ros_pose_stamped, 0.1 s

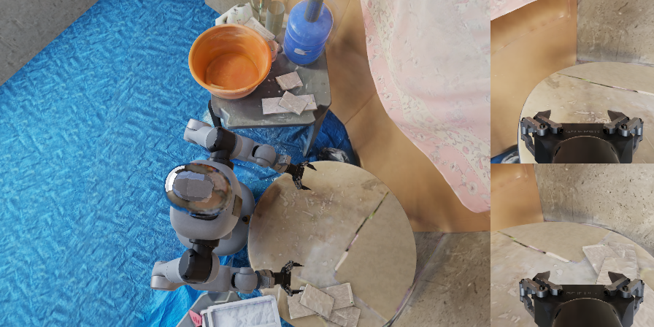R 432 -237 171, 90 11 -43, 11 -99 -3, 102. L 422 217 186, 89 -14 -43, -14 -99 5, 102. Camera 133 -81 1532, -4 23 -97, 98 18 0
right_pose: {position: {x: 0.4322, y: -0.2368, z: 0.1712}, orientation: {x: -0.843, y: -0.037, z: -0.534, w: 0.041}}
right_gripper: {position: 0.1018}
left_pose: {position: {x: 0.4216, y: 0.2167, z: 0.1861}, orientation: {x: 0.844, y: -0.046, z: 0.531, w: 0.056}}
left_gripper: {position: 0.1018}

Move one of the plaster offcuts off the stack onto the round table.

right_pose: {position: {x: 0.4556, y: -0.2709, z: 0.1840}, orientation: {x: -0.890, y: -0.010, z: -0.455, w: 0.020}}
left_pose: {position: {x: 0.4272, y: 0.2356, z: 0.2079}, orientation: {x: 0.892, y: -0.032, z: 0.450, w: 0.034}}
